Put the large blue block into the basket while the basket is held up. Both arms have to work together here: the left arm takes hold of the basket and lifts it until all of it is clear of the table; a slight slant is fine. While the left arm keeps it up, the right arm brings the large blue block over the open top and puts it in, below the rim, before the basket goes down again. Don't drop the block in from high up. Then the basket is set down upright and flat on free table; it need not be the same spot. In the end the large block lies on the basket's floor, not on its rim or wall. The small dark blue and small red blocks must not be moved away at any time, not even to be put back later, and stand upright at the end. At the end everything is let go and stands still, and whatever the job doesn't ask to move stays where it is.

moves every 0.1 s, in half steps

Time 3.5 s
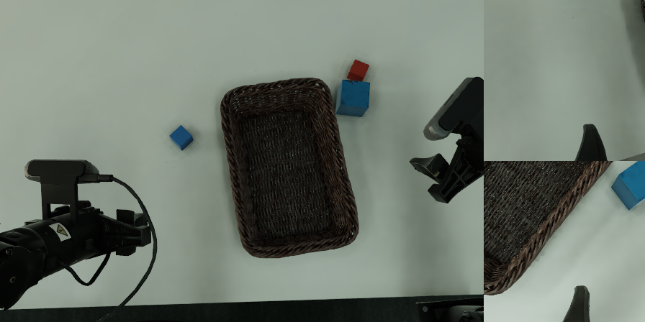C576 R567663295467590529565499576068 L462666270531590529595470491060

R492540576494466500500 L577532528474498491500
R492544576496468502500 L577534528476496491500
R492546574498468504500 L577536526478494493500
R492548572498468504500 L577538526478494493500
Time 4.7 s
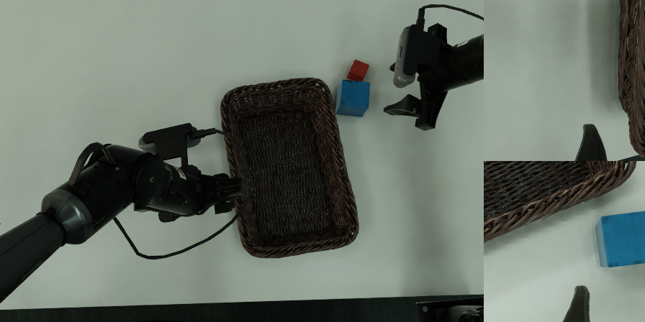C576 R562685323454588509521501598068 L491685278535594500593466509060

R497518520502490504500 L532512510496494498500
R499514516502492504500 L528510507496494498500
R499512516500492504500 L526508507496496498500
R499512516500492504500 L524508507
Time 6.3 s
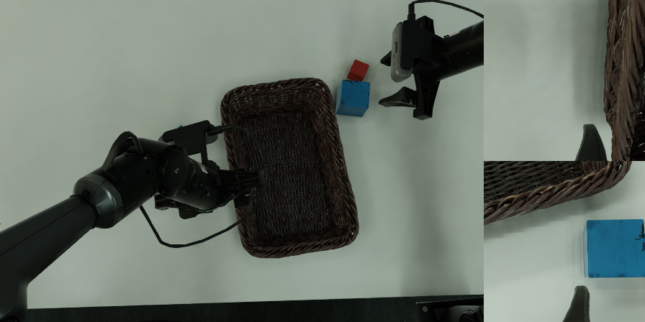C576 R562689328450586506512500599068 L497689280536593498593465514060

hold
hold
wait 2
R494510502 L502510502
R488518501 L506520502
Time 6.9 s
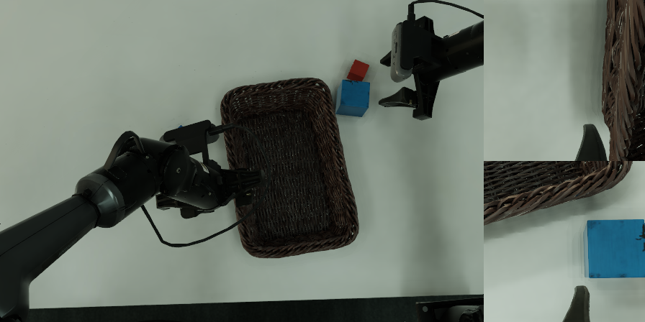C576 R561690328450586506512500599068 L498690280536593498592465514060

R476538505 L516542505
R466556508 L522560505
R458568506 L524568503
R456570504 L524568501
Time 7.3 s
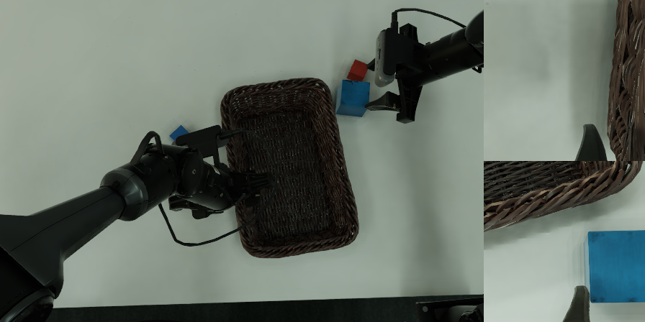C576 R557698330449586506512501599068 L502699281536593498592465515060

R466556502 L520554499
R472544503 L514542499
R482526501 L508524498
R488516499 L504512500
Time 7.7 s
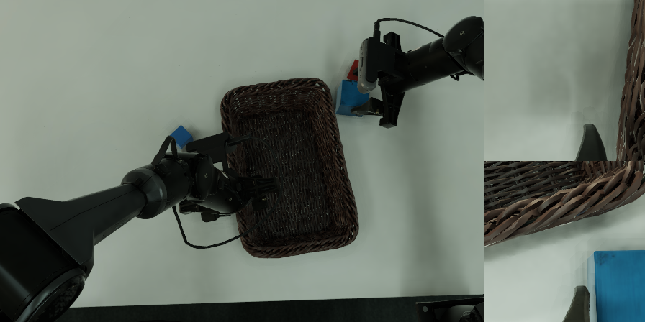C576 R553704330449586506512500599068 L504706281536593498592465515060

R494508498 L500504500
R496506498
R496506496500500498460 L500500500500502500460
R496506496500500498460 L500500498500502500460
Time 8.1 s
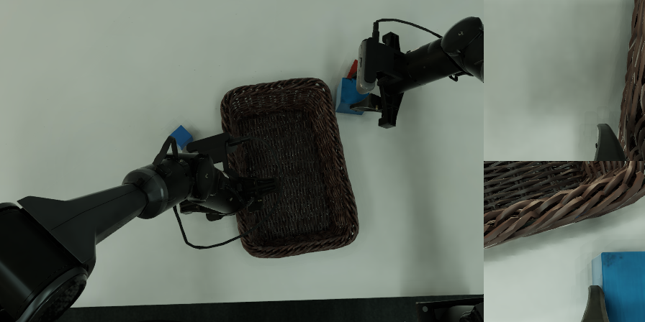C576 R553705330450586506512500599051 L504706281536593498592465515036

R496504498500500500460 L498500498500502500460
R498504498500500500460 L498502498500502500474
R498504496500500500460 L498500500500500500490
R498504498500500498460 L498500498498500500490
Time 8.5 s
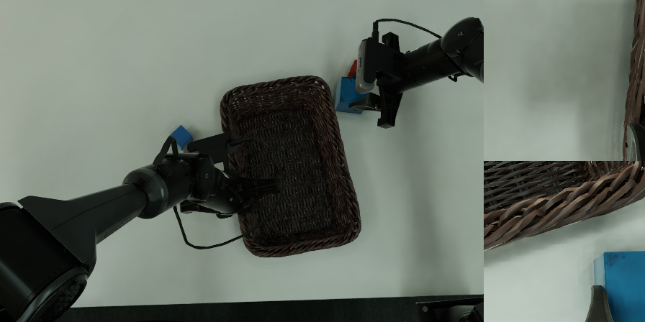C576 R552705330449586507513500599050 L504706281536593498592465514011

R498504496 L498500498498500500490
R498498496
R500494496
R508472498 L498488498
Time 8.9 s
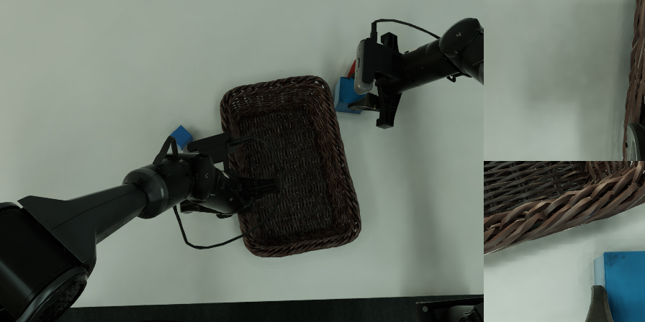C576 R552705330450586507513500599050 L504706281536593498592464514011

R514450499500502498490 L498478500
R528418499504504496490 L500452500
R540392504508508494490 L502428502
R542376504510508493490 L504418506
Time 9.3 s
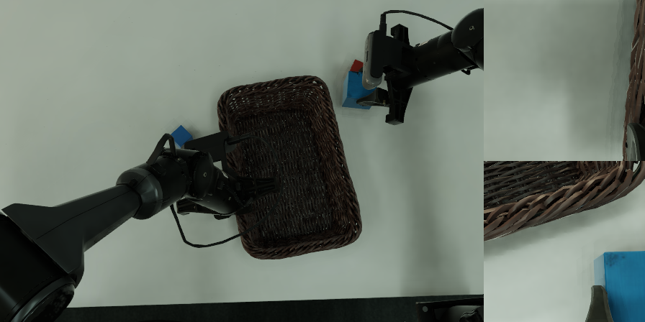C576 R555695329453588509514497599050 L503701279535594496593466515011

R544372502512510493490 L504420508
R524378497512506495490 L504436508
R506384494514504495490 L504448508
R496404494512502497490 L506460508
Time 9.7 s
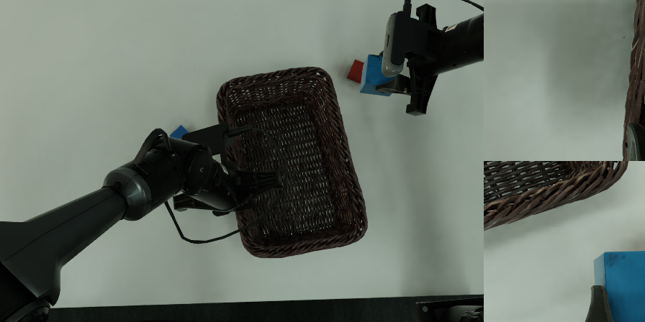C576 R558679329456589515516491598050 L503693279535594495593466515011

R481414489510498499490 L506468508
R465416482508494500490 L506472508506500496490
R453418477506494502490 L506476508506500496490
R445420475506492502490 L506480508506500496490
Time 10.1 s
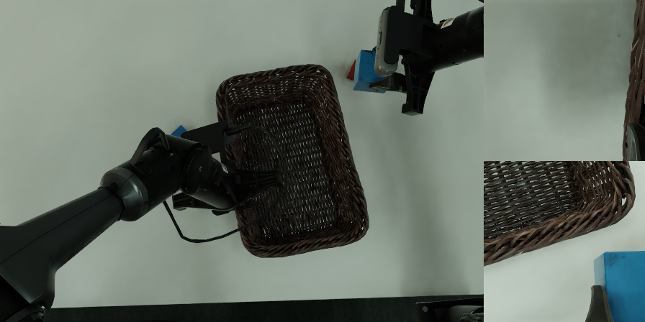C576 R551669325456588516513489599050 L503691280535594495593466516011

R439430473504492504490 L506482508
R437438471502492504490 L506482508
R436450469500492506490 L506482508
R434456468498492506490 L506486506
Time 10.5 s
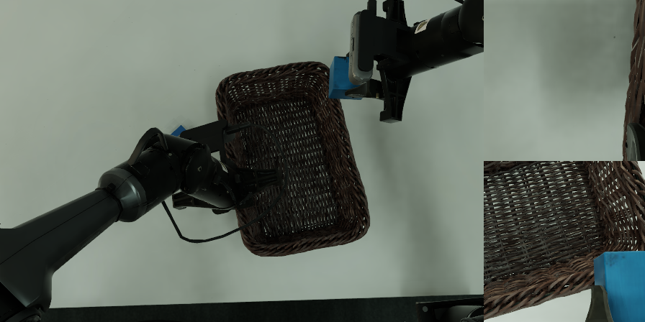C576 R540664320453587512507490599050 L503690280536593497592465515011

R432464468496494506490 L504490504
R435468471496494506490 L502496502
R453474479498496504490
R463480486496498504490
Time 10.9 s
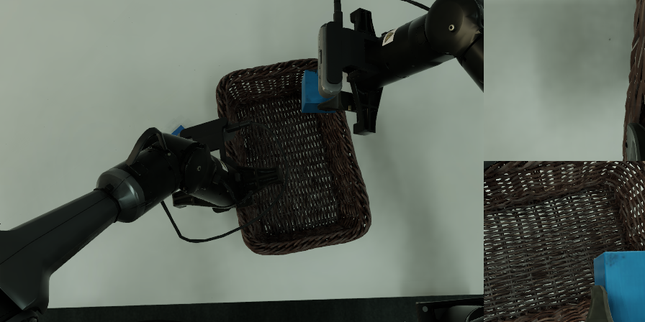C576 R530662314451587507502494600050 L504689281536593497592465515011

R467484488496500504490
R468486490496500504490
R474486493
R478486495498500504490
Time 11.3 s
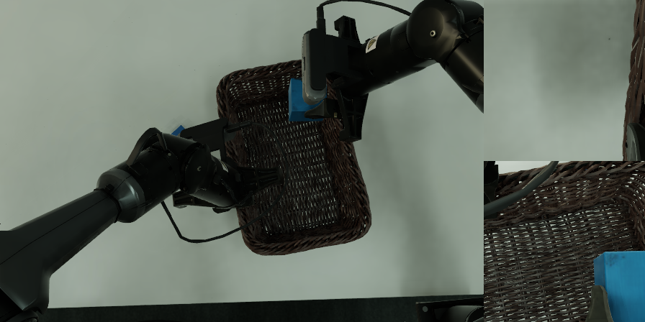C576 R525663311451587503501497600050 L504689280536593497592465515011

R482486497498500504490
R482486497
R482486499498500504490
R486484501
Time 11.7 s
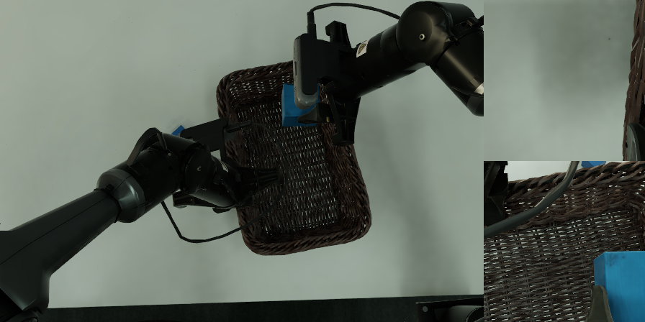C576 R523663310451587501500498600050 L504689280536593497592465515011

R488484501
R486484501498502504490
R490484501
R494482504
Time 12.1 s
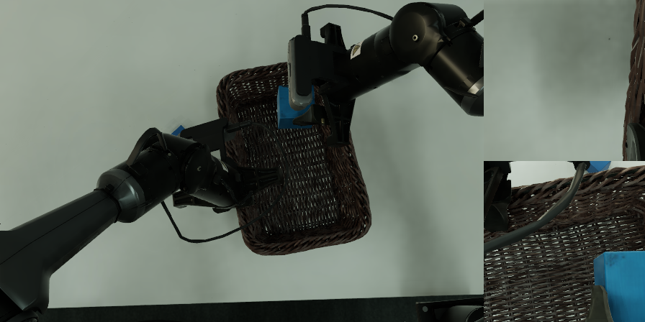C576 R521664310451587500499499600050 L504689280536593497592465515011

R496482504
R496482504
R496482504
R498482506
R498484504
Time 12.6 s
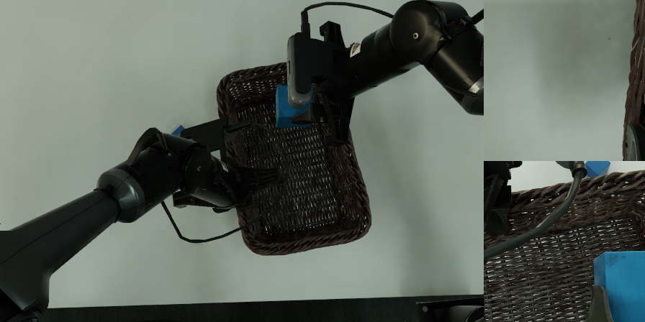C576 R521663310450587500500499600050 L504689280536593497592465515011

R500490502
R502494502
R502496502
R502496502
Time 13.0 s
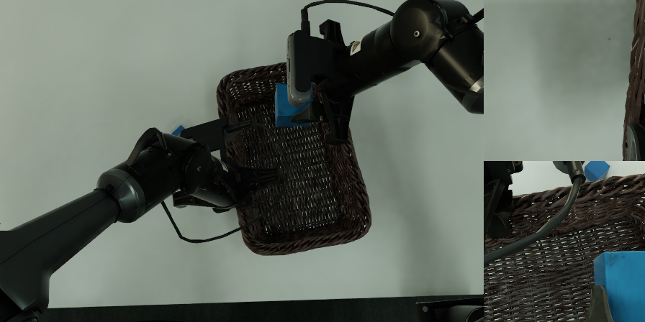C576 R521662310449586500500500600050 L504689280536593497592465515011

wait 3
R500510500
R500522500
R502548500
R502572502502500502490
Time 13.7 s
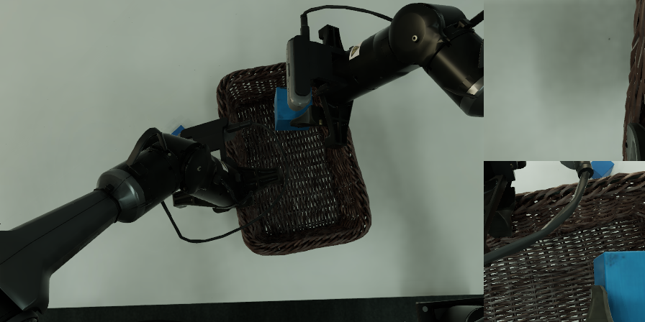C576 R520665309449586499500501600050 L504689280536593497592465515011

R502586506
R504592508
R504578508
R504564506
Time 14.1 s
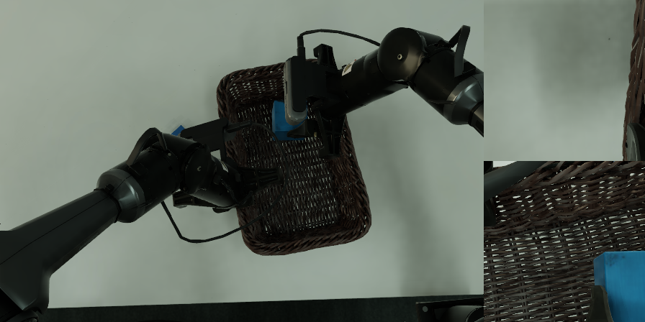C576 R520677309448585499500500600050 L504689280536593497592465515011

R502544506
R502530504
R504520502
R504516500
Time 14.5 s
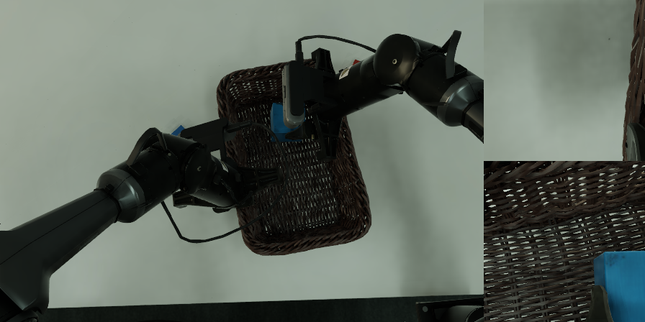C576 R520680309448585500500500600050 L504689280536593497592465515011

R504514500
R504514500
R506496500500500498521
R506480500500500498521
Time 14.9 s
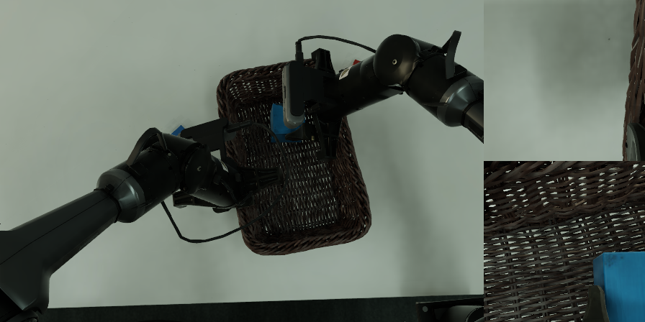C576 R520680310448585500500500600060 L504689280536593497592465515011

R508452496500500498516
R510426495
R511428491
R517430481 L502504500
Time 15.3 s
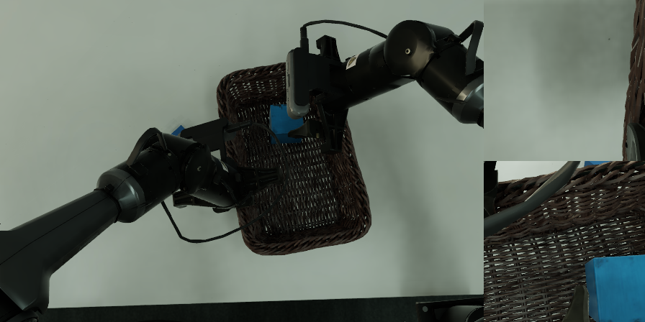C576 R521670309447585501501499600069 L504689280536593497592465515011

R526430471 L502508500
R525442473 L500508500
R532452466 L500532500
R540460456 L500556500
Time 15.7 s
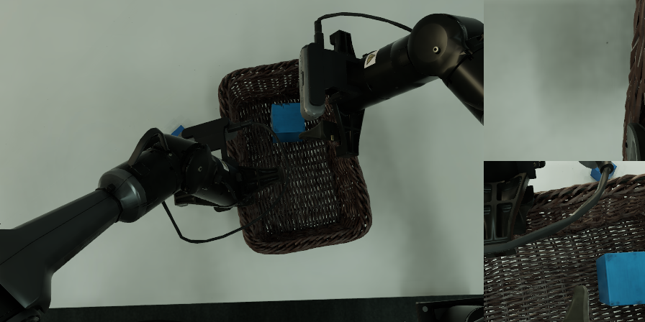C576 R524660305447585502500498600069 L504691281537593498592464514011

R545474452 L498578498
R545486450 L496588496
R536498460 L496576496
R530502468 L496562498
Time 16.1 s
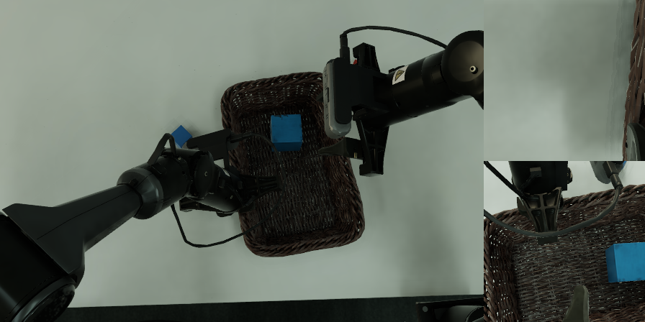C576 R529657298447585502501499600069 L505703281537593498592464514011

R519504479 L494540498
R515504487 L494528498
R510504493 L492518496
R508504494 L492514496
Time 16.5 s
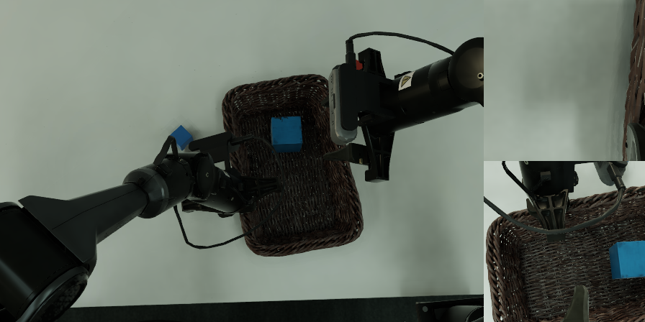C576 R530656297447585502502499600069 L505706281537593499592463513011

R508504494 L490510493
R508504494 L490510493
R508504494 L486500493496498504538
R504504496 L484490495496498504538
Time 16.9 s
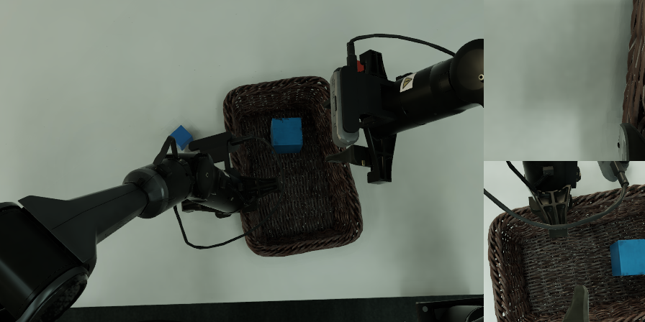C576 R531657296448585501501499600069 L505705281537593499592463513030

L474464495496498504528
L464442492494500504508
L467454486492500504500
L467458484492500504500
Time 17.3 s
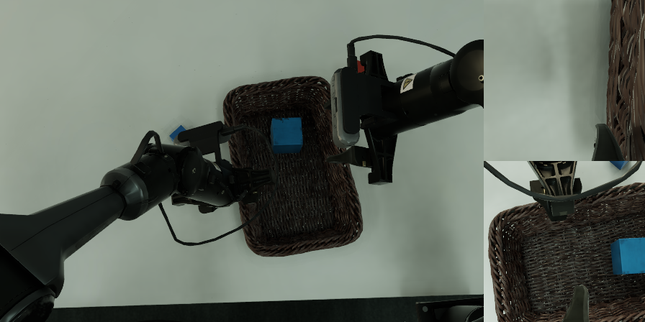C576 R531657296448585501501499600069 L502696283538592502592462513047

L469462484492500504500
L469462482492500506500
L473472483490500505500
L477478485490500505500
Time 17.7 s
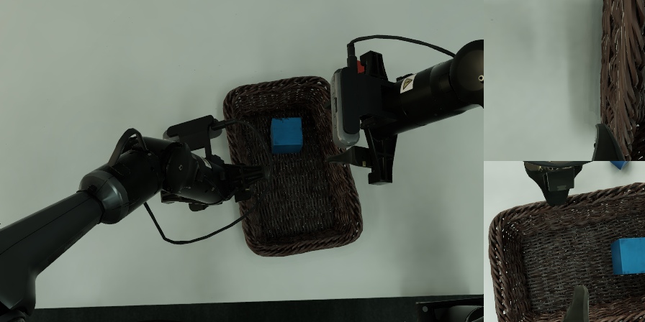C576 R532657296448585501501499600069 L499690283538592501592462513047

L479480487492500504500
L481484487492500504500
L481486489492500504500
L483488489492500506500
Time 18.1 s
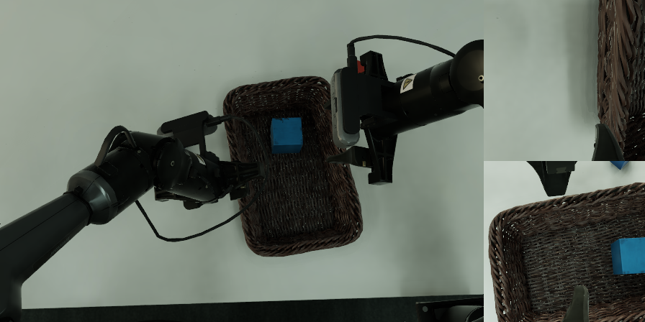C576 R531657296448585501501499600069 L498686283538592501592462512047

L485494487492500506500
L485494487492500506500
L485492487492500504500
L485494489494498504500
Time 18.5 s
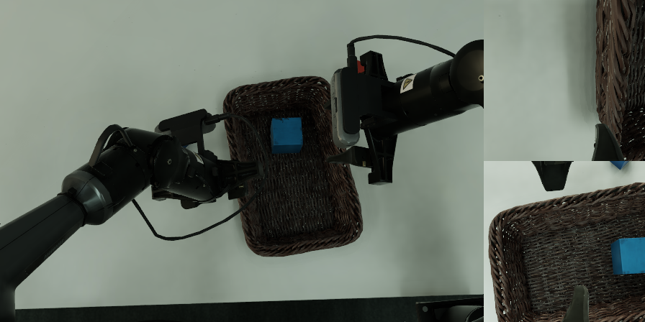C576 R531657296448585501501499600069 L497684283538592501592462512047

L487500489494498504500
L489504489492498506500
L489508487492500506500
L489508487492500506500
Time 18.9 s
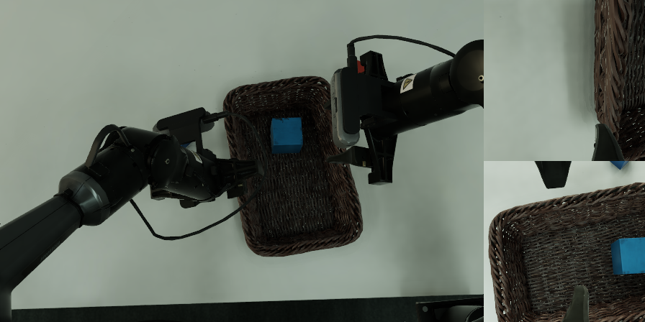C576 R532657296448585501501499600069 L497683283538593501592462512047

L489508487492500504500
L491506489494500504500
L494506494
L496506494
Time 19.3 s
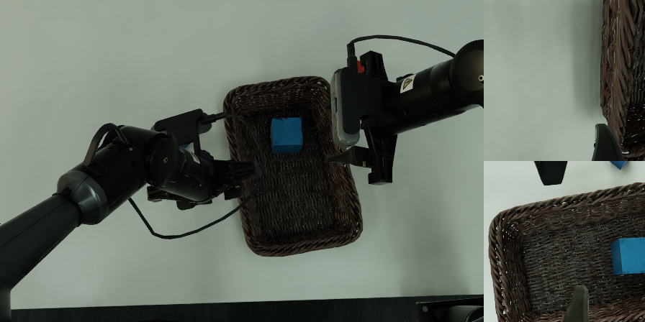C576 R532657296448585501501499600069 L496683282537593499592464514047

L498504496
L498504498
L498504498
L498504498
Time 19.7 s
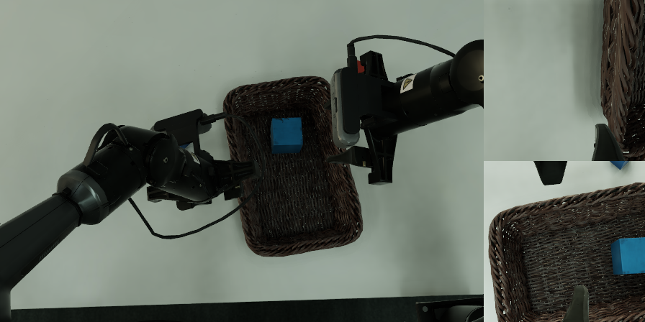C576 R532657296448585501501499600069 L495683282537593499592464514047

L498504498
hold
hold
hold
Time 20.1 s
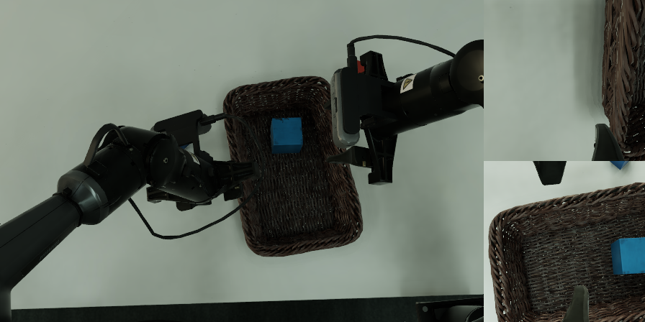C576 R532657296448585501501499600069 L495684282536593498592464514047

hold
hold
hold
hold
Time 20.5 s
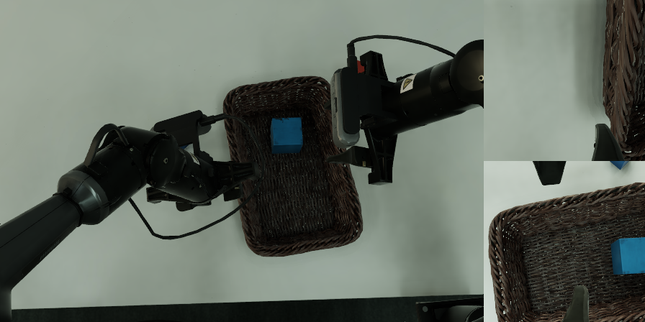C576 R532657296448585501501499600069 L495684281536593498592464514047

done
